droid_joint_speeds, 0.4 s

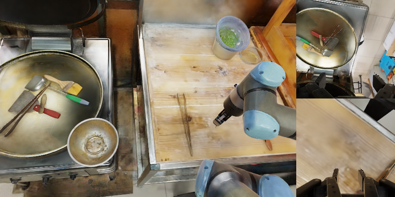R joints 61 -117 146 -120 -92 -56, 283 -424 160, -1 -3 -100, -47 88 -2, 39. L joints 73 -127 112 -105 -82 -14, 376 476 493, 50 1 -87, -1 100 0, 87. Camera 79 1 830, 45 -21 -87, -23 -97 12

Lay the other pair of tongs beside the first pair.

[0.97, 0.50, -0.29, -0.21, -0.02, 0.27, 0.56, 0.00, 0.00, 0.00, 0.00, 0.00, 0.00, 0.00]
